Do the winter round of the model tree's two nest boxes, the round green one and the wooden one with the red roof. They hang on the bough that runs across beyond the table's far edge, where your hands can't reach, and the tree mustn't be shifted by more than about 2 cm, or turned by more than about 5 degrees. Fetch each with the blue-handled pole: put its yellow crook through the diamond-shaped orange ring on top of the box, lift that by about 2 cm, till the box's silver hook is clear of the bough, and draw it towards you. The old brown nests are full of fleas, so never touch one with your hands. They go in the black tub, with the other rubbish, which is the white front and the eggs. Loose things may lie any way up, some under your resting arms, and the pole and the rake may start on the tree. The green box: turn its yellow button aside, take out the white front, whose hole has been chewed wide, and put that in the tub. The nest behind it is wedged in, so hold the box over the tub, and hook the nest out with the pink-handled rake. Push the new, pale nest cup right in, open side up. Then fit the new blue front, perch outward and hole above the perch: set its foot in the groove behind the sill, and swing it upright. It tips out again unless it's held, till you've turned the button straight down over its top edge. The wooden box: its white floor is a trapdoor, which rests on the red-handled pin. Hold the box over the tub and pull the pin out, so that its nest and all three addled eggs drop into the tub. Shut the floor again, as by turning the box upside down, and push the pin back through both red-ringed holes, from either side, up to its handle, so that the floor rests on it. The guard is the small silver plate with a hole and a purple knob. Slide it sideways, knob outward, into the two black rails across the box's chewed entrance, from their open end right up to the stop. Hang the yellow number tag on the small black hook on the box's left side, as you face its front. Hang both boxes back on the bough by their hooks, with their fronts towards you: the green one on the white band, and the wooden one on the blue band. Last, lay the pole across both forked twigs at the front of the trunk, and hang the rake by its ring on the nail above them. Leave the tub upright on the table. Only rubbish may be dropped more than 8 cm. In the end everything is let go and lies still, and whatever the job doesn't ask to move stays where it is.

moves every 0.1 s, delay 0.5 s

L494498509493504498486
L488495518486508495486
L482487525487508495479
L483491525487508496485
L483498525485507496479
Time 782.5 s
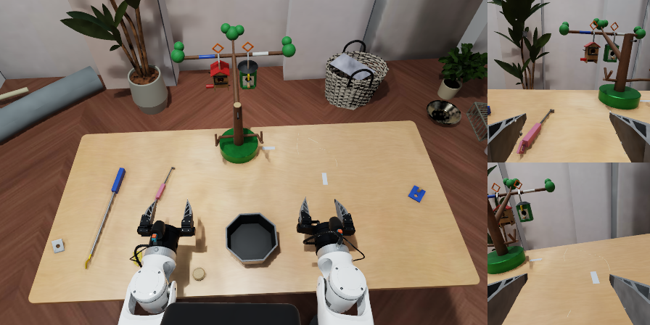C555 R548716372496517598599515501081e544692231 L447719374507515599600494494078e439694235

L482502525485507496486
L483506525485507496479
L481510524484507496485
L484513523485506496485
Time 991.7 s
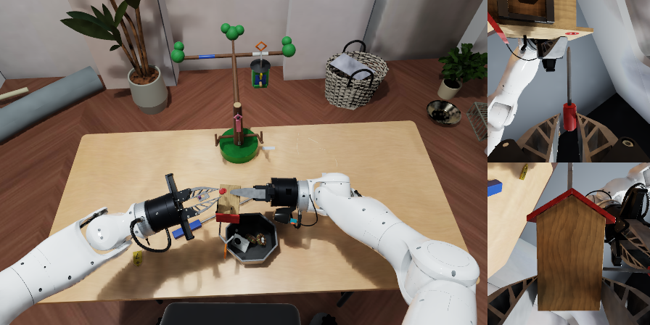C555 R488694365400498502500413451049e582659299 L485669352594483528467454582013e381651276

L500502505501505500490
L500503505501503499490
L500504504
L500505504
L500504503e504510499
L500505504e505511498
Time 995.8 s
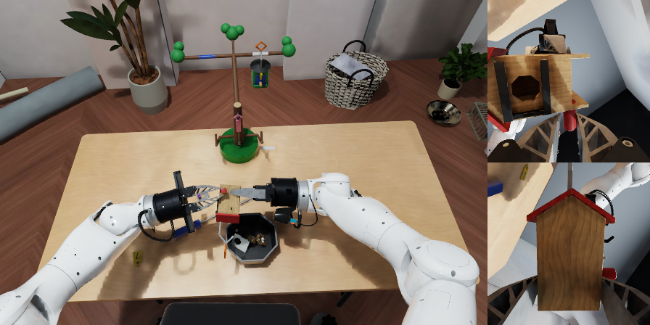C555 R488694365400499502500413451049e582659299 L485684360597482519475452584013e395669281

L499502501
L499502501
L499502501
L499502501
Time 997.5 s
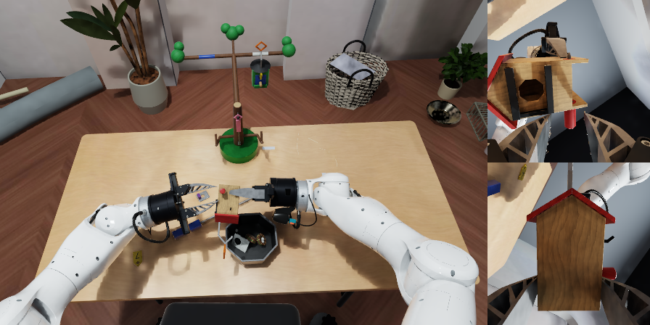C555 R488694365400498502501412452049e583659299 L478686360597483519475453584030e394670278

R504515499483504500490 L486503507489490510500
R491513498483504501490 L487504505489491509500
R475510497485503503490 L488504504489491508500
R466510496486503503490 L489504504489490507500
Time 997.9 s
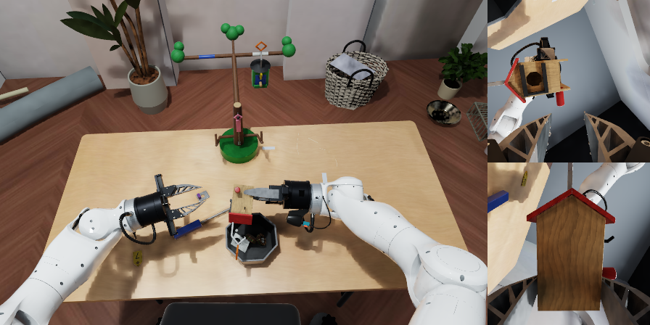C555 R498696365400497506500406466049e585659296 L473688362596493529471459586030e390667273

R474506497490502502490 L493502501494493505500
R474504497493501501490 L494502499495495504500
R469505500492502501490 L492505500492493504500
R462504497491501503490 L492504501492492504500
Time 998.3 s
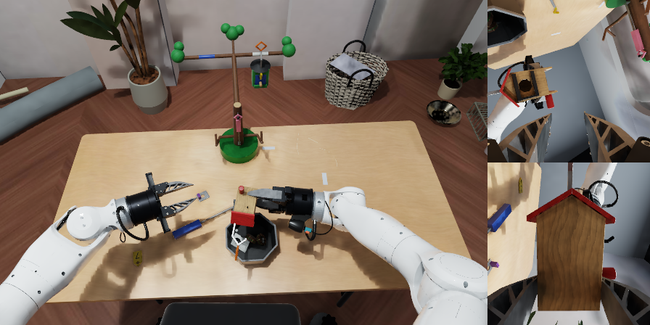C555 R496702365401498513500401489049e586662294 L467690366590512542463469587030e383660268

R478502497495500502490 L491505500491490504505
R494501499 L488506500489488505505
L488508498488488505500
L488507498489487504500
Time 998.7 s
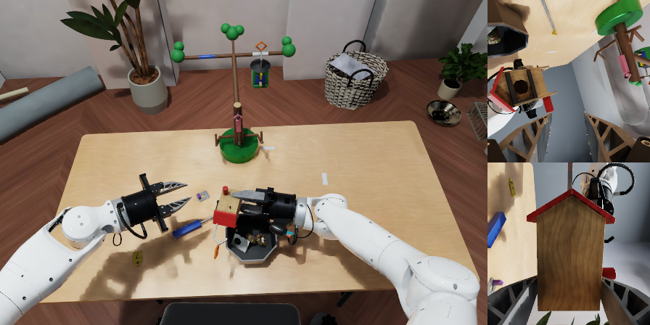C555 R484705366401499517502400503049e582665294 L463692367583524550455475586030e379654265

L488508497489487504500
L488509497488487503500
L488509496488487502500
Re501496503 L488510495488487503500
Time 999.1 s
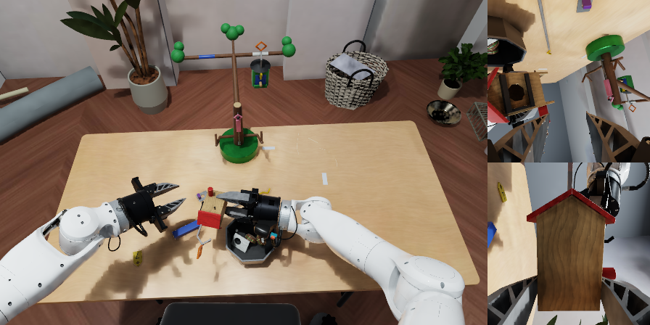C555 R479706365401498517503400508049e578667295 L458695368571538559442485580034e376648263

Re501495504 L487510495489487502500
L488510495489487501500
L486512493488486502500
L487511493488486501500
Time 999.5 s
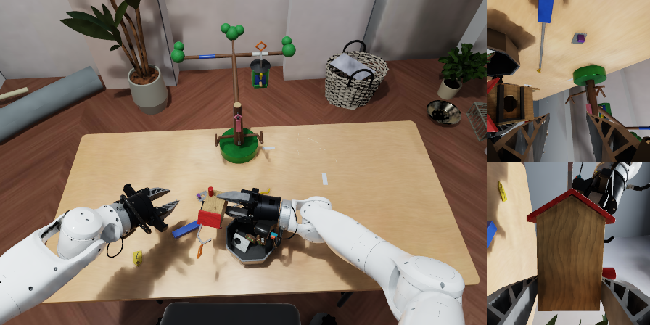C555 R479706365402498517504400508049e578667296 L451700367554554564425496566034e375643261

L488512491488487501505
L488513491489487501505
L488513490489487500500
L487515489488487501500
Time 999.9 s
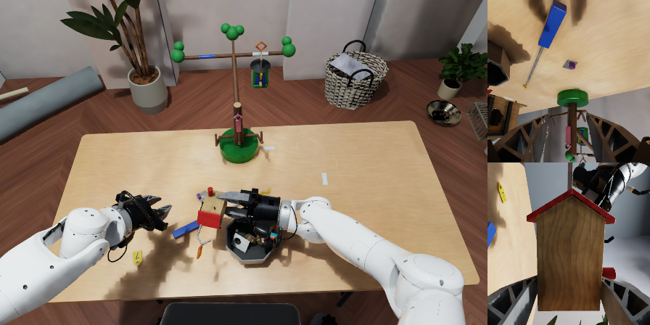C555 R478706365401498517504400508049e578666296 L445705365538567563413504548034e375643261

L485516488488487501500e505514500
L485515487488486501500e505514500
L483519484488486502500
L484519482488487502500
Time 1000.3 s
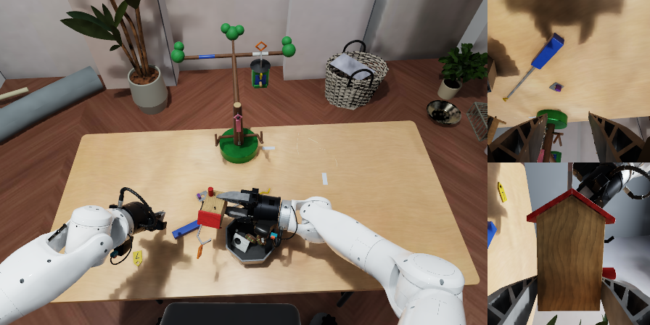C555 R479706365401498517504400508049e578666296 L438712361524579556405509529039e376646261

L484520480489487503500
L487518482491489503500
L490517484492492502500
L491514487494494502500
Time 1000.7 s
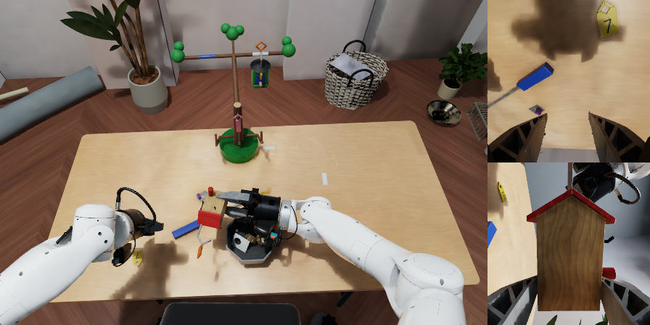C555 R479706365401498517504400508049e578666296 L431719355511589545401509507039e377650262

Re501495503 L493511488495495502500
Re501495504 L495509489496496501500
L496508492497497501500
L496507493497497501500
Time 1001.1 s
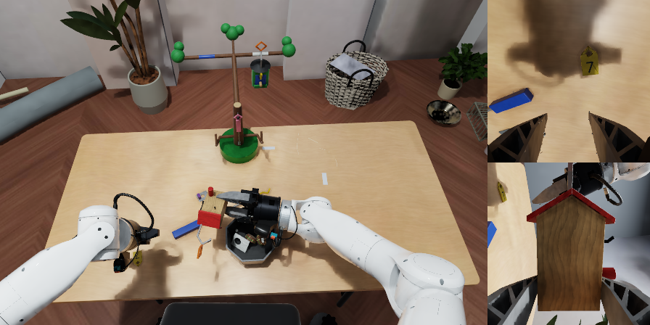C555 R479706365402498517504400508049e578666297 L426725349502594535400505492039e378652262

L498506494498497500500
L497505494498497501500
L497506493497498501500
L498506494498498500500
